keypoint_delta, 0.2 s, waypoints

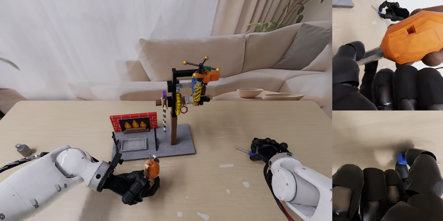R 336 610 357, -46 81 36, -62 0 -79, 9, tips -2 -141 197, 13 -155 195, -4 -123 119, -5 -129 104, 21 -117 97. L -40 553 235, 62 50 60, 70 0 -72, 9, tips -7 148 199, 9 158 185, -4 127 108, 4 136 94, 15 128 80. Camera 622, -1 72 70, 100 1 0

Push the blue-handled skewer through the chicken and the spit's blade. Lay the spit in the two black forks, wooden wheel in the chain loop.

R500500500494500493506500507r500500500l500500500 L500500500494500506506500494
